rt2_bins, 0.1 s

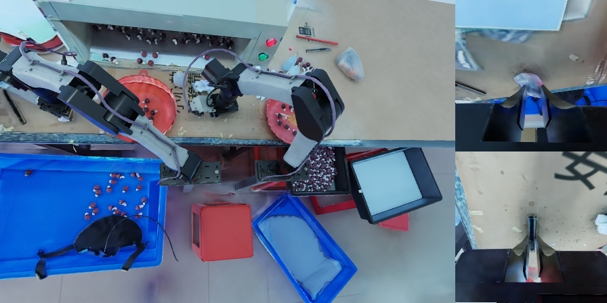R 233 33 19, -2 9 -100, 96 26 1, 11. L 201 569 35, 9 -1 -100, -31 -95 -2, 24. Camera -116 205 827, 23 -20 -95, -6 -98 19

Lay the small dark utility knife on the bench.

0 127 128 128 128 128 126 149 128 128 128 128 128 128 70
